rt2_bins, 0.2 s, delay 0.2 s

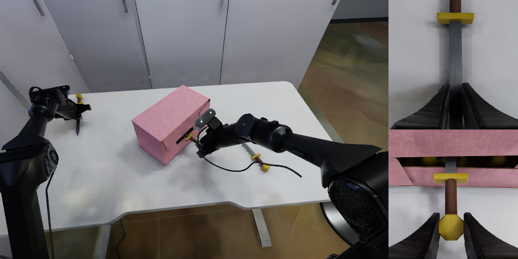R 383 -63 76, 44 47 -77, 73 -68 0, 22. L 600 428 21, 50 12 -86, 24 -97 0, 12. Camera -15 -10 607, 65 -5 -76, -7 -100 0

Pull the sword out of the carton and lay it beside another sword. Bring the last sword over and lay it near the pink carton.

0 115 114 128 128 128 128 255 122 118 162 132 120 118 255
